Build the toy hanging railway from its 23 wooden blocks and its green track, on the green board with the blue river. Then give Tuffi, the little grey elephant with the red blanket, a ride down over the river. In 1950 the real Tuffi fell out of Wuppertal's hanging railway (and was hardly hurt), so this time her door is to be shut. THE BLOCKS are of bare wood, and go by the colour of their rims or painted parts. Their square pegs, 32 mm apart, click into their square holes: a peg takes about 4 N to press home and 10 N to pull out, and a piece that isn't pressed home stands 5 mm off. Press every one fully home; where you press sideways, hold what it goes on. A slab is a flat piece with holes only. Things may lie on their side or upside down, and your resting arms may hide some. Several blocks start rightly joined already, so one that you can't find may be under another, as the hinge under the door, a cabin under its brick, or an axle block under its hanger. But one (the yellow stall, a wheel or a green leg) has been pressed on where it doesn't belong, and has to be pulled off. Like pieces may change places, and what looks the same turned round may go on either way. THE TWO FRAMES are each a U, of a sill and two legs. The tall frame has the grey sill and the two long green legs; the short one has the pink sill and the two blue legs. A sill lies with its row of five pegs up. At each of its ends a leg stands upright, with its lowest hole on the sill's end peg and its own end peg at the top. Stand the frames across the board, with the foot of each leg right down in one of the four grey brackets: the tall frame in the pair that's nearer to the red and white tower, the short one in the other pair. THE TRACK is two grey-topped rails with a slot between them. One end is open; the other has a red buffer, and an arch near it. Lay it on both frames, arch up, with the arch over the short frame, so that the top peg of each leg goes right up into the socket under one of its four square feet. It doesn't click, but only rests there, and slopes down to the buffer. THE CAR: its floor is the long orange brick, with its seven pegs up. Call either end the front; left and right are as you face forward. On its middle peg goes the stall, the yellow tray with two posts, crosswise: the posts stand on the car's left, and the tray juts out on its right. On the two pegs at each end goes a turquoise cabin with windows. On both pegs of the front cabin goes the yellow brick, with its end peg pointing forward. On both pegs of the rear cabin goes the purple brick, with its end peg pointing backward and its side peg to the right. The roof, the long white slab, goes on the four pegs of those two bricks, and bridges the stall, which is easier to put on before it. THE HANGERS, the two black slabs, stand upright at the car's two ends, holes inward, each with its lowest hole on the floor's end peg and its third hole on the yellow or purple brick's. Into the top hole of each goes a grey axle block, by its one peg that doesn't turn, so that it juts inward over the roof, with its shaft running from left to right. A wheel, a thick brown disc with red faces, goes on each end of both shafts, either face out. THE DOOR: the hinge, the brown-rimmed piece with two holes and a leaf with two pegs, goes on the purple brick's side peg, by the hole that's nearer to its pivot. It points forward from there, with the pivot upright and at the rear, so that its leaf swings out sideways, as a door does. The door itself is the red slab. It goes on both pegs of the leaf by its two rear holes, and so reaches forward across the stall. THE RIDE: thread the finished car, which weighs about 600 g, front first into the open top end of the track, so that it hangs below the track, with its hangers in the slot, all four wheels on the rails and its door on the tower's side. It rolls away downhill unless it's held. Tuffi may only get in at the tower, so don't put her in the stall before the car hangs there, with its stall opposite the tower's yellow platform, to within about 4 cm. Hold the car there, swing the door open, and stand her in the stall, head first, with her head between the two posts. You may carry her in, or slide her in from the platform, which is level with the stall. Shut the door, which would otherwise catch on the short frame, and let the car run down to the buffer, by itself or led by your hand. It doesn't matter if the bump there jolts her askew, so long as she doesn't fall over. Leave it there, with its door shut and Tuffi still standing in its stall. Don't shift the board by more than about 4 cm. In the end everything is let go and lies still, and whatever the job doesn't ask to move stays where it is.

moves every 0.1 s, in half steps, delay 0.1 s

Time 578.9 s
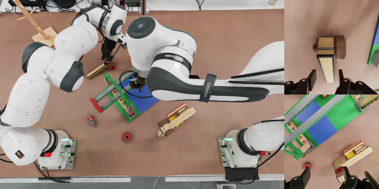C569 R504669315511599498599489506070e613593282 L433742397461582457549479416046e418635325

R453568428500496504500
R451570425500496504500
R455570428500496506500
R455572428500496506500
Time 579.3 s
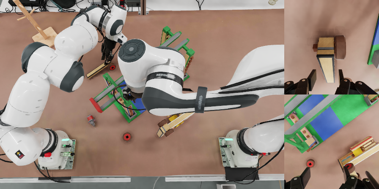C569 R498678306510600499599490507070e610594286 L433742397461582457549479416046e418635325

R457574428498496506500
R457576428500496506500
R469558446
R469560446
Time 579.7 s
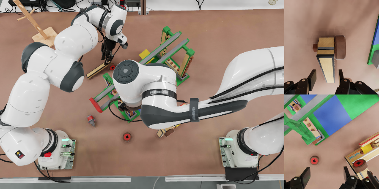C569 R492687297508600500599493509070e607596290 L433742397461582457549479416046e418635325

R469562448498498504500
R463570440500498506500
R471558450
R471562446
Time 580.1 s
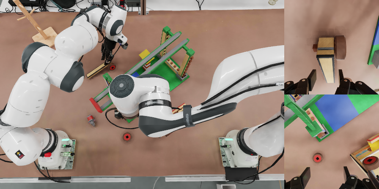C569 R487696291506600500599494510070e602599294 L433743397461582457549479416046e418635325

R471564448500498506500
R465570444500498506500
R474556452498498506500
R474562454
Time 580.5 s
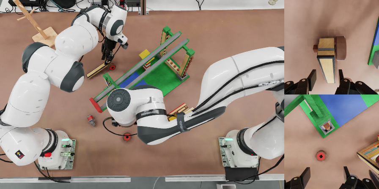C569 R483705285505600500599495510070e597603297 L433743397461582458549480415046e418635325

R472566458498498506500
R468574456500498506500
R476558462500498506500
R478564462
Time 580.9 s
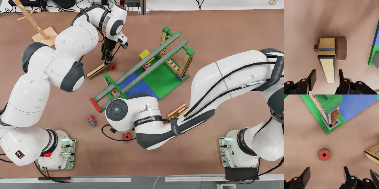C569 R479715280503600500599497511070e591607299 L433743397461582458550480416046e418635325

R478566468500498506500
R474576470500498506500
R480556472498498506500
R486562480
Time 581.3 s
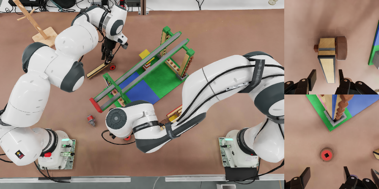C569 R476726277502600501599498512070e586612300 L433743397461582458550480416046e418635325

R488558488
R490556496
R490540494
R492534492
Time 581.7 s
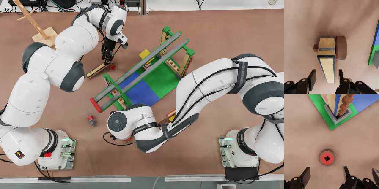C569 R476737277502600500599498513070e582616302 L433743397461582457550480416046e418635325

R492524492
R492520494
R490516494
R490508492
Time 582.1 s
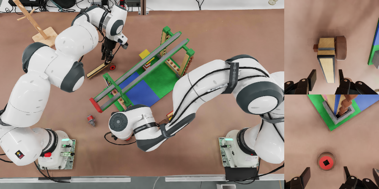C569 R476742278502600500599498513070e580619303 L433743397461582458550480416046e418635325

R490506490
R490504492
R490504492
R490506494
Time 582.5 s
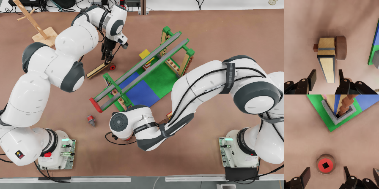C569 R476745278502600500599498513070e579620303 L433743397461582458550480416046e418635325

R490506492
R490500492
R490496490
R488490488
